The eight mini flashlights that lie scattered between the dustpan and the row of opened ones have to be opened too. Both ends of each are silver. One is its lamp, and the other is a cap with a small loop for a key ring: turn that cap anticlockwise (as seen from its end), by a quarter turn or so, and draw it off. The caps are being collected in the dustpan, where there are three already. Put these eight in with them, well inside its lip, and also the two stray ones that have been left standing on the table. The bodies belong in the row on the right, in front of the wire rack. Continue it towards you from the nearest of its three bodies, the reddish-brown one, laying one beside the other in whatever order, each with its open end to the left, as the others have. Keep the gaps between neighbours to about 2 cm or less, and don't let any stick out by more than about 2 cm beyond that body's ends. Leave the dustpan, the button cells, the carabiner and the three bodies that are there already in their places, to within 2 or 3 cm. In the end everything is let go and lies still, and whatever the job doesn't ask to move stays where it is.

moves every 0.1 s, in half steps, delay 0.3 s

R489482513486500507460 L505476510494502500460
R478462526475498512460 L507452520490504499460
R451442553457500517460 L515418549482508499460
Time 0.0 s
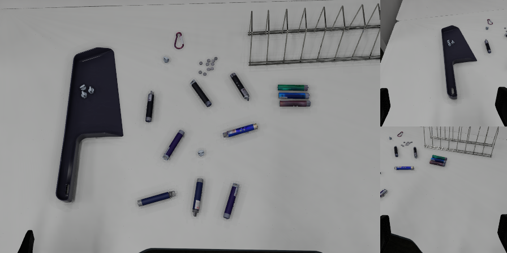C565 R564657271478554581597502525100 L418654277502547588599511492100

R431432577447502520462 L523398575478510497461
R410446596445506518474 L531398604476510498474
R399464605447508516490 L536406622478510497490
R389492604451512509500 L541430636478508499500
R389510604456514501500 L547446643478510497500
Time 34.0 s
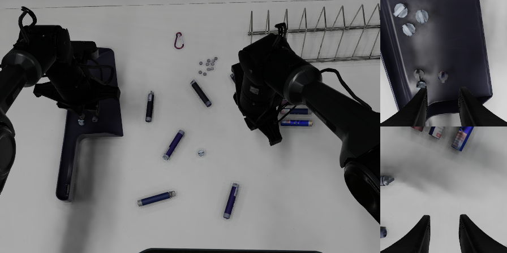C565 R507702339493600506546509412027 L431704349502600496599497489029

R376508480508438501500 L492492501
R409518486506454502500 L490492501
R437526490504468500500 L492494501
R472524498500484498500 L494494500
R494518502500492496500 L494494500
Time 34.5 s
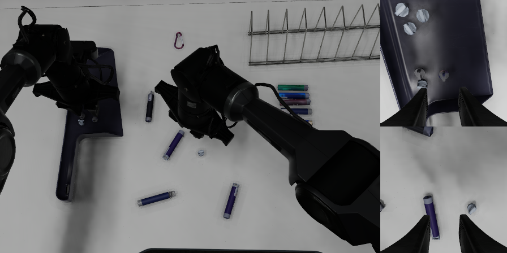C565 R481701335486599508578516439027 L431704349502600496599498488029

R504512504 L494494500
R506510506 L494494500
R506510506 L494496500
R506510506 L494496500
R506510506 L494494500
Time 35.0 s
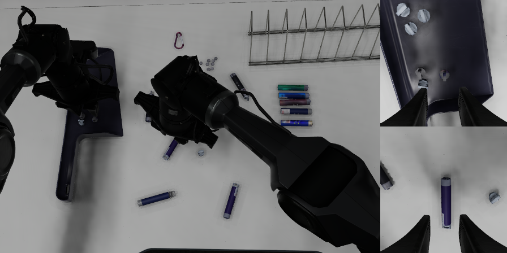C565 R475703334485599507583517448027 L430704349502600496599498488029

R504510504 L494494500
R504510504 L494496500
R506510506 L494494500
R506510506 L494494500
R506510506 L494496500
R506510506 L494496500
R506510506 L494496500
R506512506 L494496500
R504510504 L494496500
R504506504 L496496500
R504502504 L496496500
R504502504
R504502504
R504502504
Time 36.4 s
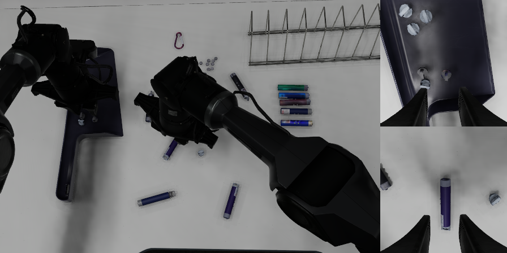C565 R475704334485599506584516448027 L430704349501600497599499488029

R504502504
R504502504
R504502504
R504502504
R505528508
R503552512
R503570512
R499576512
R497560510
R495544508
R496522506502500502473
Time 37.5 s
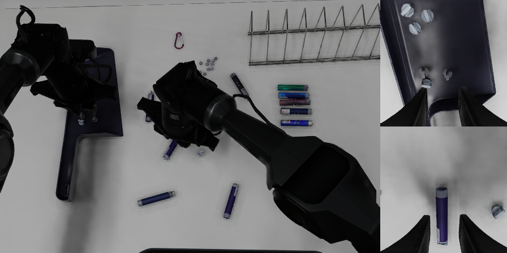C565 R476711334486599506584515448027 L430703349501600496599499488029

R498518506502500502473
R500516502502500500487
R502516500500500498489
R504492500500502498489
R504470502498502500489
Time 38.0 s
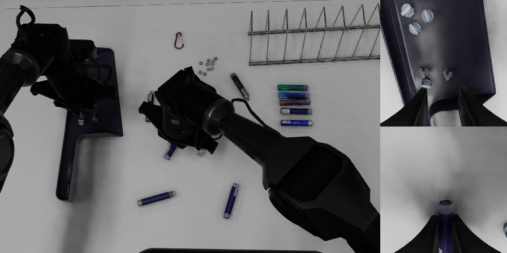C565 R475716336485599507584516449012 L430703349501600496599499488029

R507452510489526515490 L524488492509494485500
R507436520480550529490 L547474487518488471500
R506432530469572542490 L575462481528472444500
R506436534463580547490 L597456484533462424500
R506448534459578545490 L603456485526456408500
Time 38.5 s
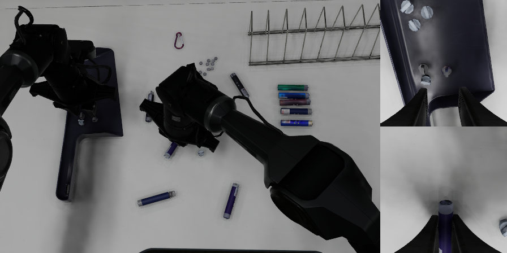C565 R476712337482598504579517441012 L431701347505600499599495490029

R504454534459572543490 L604456489520456401500
R502462532466558534490 L604460493507460399500
R500466528474544526490 L606462497499466398500
R497474516485526517490 L598474504495480418500
R493482509493514511490 L588492504490492435500
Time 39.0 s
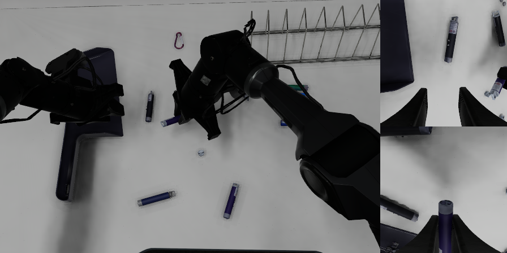C565 R478703344456590497534513407012 L451693342558579522579439512029

R492490501496506506490 L565506506492498462500
R492492499496504504490 L552514503495504480500
R494494498 L532510504497502492500
R494494500 L518506503
R494494500 L510504501
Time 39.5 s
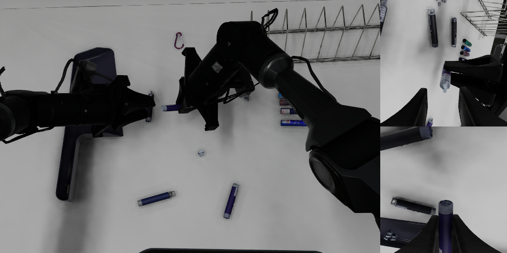C565 R479700347451587497524510403012 L466691343582552525548415520029

R494494500 L508504501
R494494500 L508504501
R496494500 L506504502
R496496498 L506504502
R496496498 L506504502
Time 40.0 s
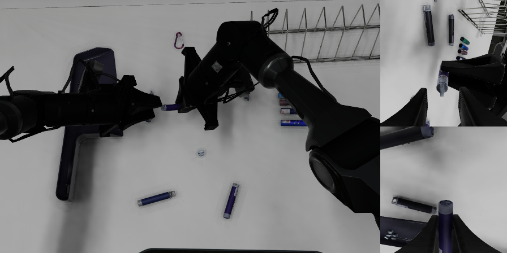C565 R478700347450587497524510403012 L467691343582551525548414520029

R496496498 L506504502
R496496498 L506506502
R496496498 L506504502
R496496498 L504502500
R496498498
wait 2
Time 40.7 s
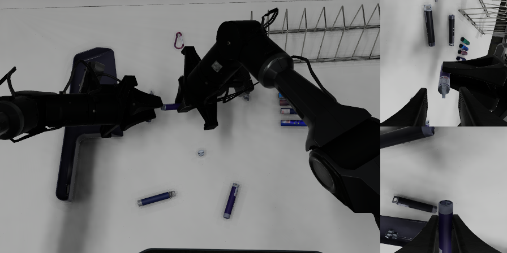C565 R478700347450587497523510403012 L467692344582551525547414521029

hold
hold
L506502500494498498500
L508502499486494499500
L508502501484492499500
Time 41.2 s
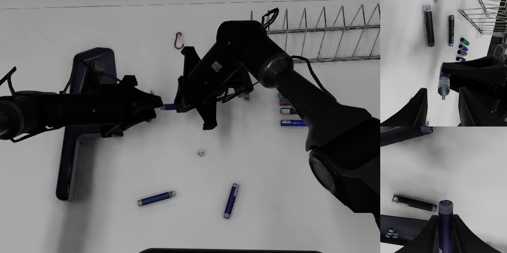C565 R478700347450586497522510403012 L468692344582551525547414521029

L506504502482490499500
L502506502488494503478
L498506502494496504478
L496506502498498504490
hold
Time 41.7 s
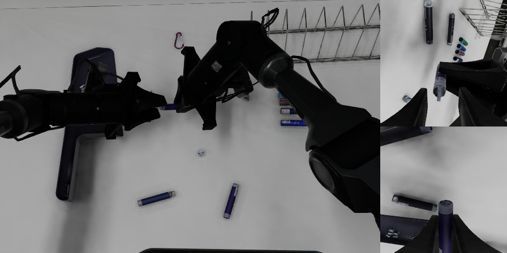C565 R478700347449586497522509403012 L470691344583551524543415530019

hold
hold
hold
hold
hold
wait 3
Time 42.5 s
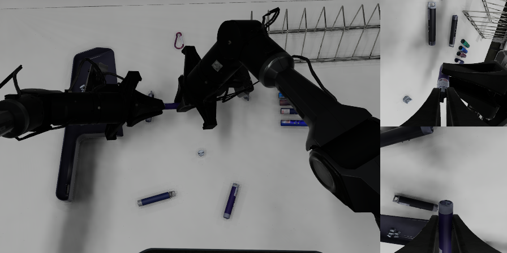C565 R478700347449586497522509403012 L469692344582552524544416531006

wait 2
L504500500
L506502502
L508504501
L508506503
L508506503
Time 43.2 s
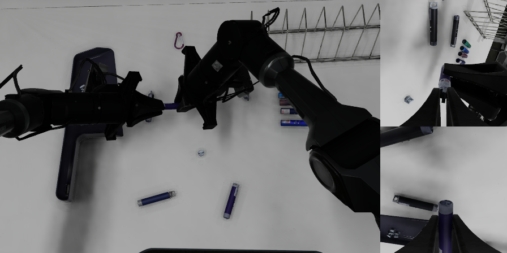C565 R478700347449586497522509403012 L470692344582553524545416531006

L508506503
L506504504500500498494
L504504502498500498494
L504504502
R498496498 L504504500
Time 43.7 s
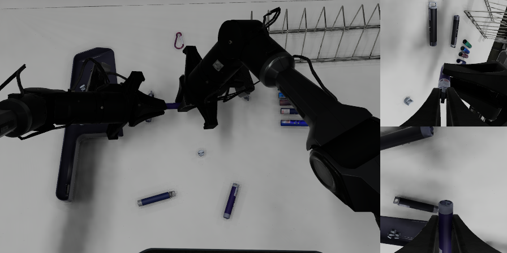C565 R478700347449586497521509403012 L470693344581553524546416531003

R498498498 L504504500
R498498498 L500502498477486491498
R498498498 L498500498455472485498
R498498498 L496498498422450475498
R496496498 L494498498400434469498
R498496498 L494498496387426465498
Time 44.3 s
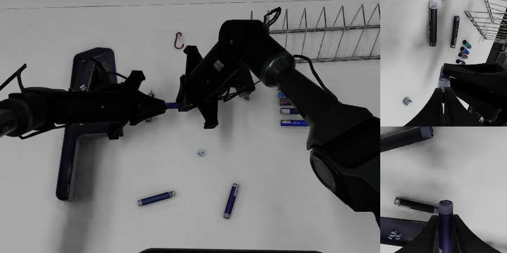C565 R479700347449586497521509403012 L471693345581553524542418539002

R498496498 L494498496383424464498
L492498497383424464498
L492498497383424464498
L490496495398434469498
L488494495412442474498
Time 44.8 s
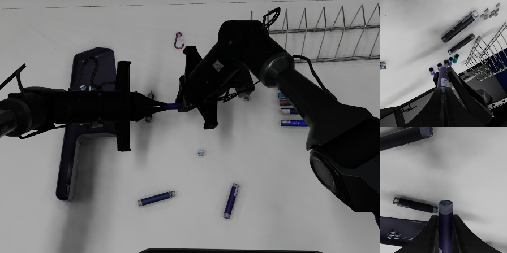C565 R478700347449586497522509403012 L470692345581553524493467594002

R502500502 L481490491447464483498
R506502504 L473484490471482492498
R530504502500504496490 L457484491498494504498
R556508500501506490490 L446486496513500511498
R600514495503512478490 L430496509534512532498
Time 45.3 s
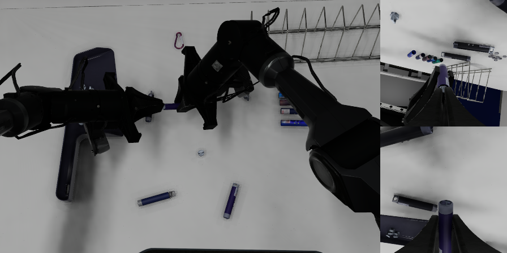C565 R478699347449586497522509403012 L468691345581554525460519590002

R628514496504514470490 L427508515549526549498
R646514496506518464490 L429516517558540562498
R654514496505520458490 L431516523561550568498
R656516492503522454490 L435516524557558568498
R656518490501522454490 L439516524553562569498
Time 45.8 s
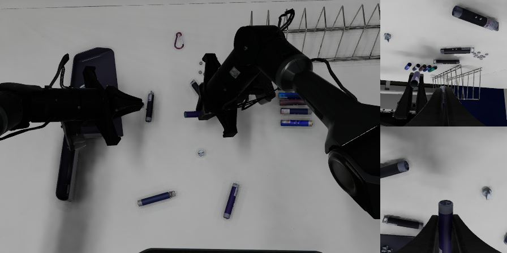C565 R494701342461592498518505402012 L457690345571564529469491595002

R654522488499524456490 L441518522545566569498
R651524486497524458490 L441518522541570569498
R632526489496522466490 L445518522535576568498
R612524493496520474490 L445522522528580566498
R578526497499514484490 L445528520520584565498
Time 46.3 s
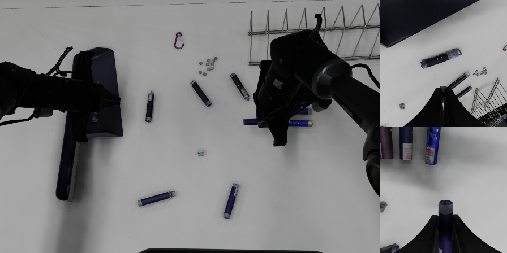C565 R524704338490600500504500400012 L445693350549583528524456586002

R554530500501510490490 L445530518514586563498
R532532504502506494490 L445532516506588560498
R518534507 L443534516500590558498
R514536507 L441538516494588555498
R514542503 L441542516487586549498
